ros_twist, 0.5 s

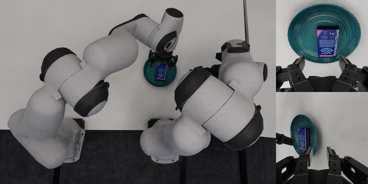R 297 -393 100, 14 63 -76, -15 -74 -65, 29. L 328 -225 86, -45 9 -89, -20 -98 1, 68. Camera 77 -117 1206, 11 0 -99, 0 -100 0

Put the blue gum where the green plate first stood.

right_twist: {linear: {x: 0.001, y: -0.001, z: 0.001}, angular: {x: 0.00, y: 0.00, z: -0.01}}
right_gripper: {position: 0.029}
left_twist: {linear: {x: 0.001, y: -0.001, z: 0.000}, angular: {x: 0.00, y: 0.00, z: 0.00}}
left_gripper: {position: 0.068}
